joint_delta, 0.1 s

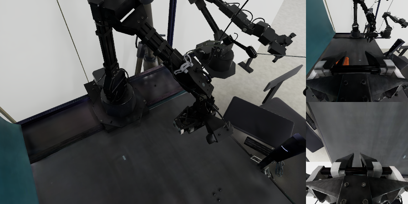R joints 34 1 35 0 54 34, -173 -218 71, 1 0 -100, 100 -1 1, 19. L joints -1 -55 69 -2 -15 1, -5 182 274, -2 -98 -21, -100 1 2, 66. Camera 123 11 689, -30 -52 -80, -86 51 0

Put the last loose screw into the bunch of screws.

R622408608500484617507
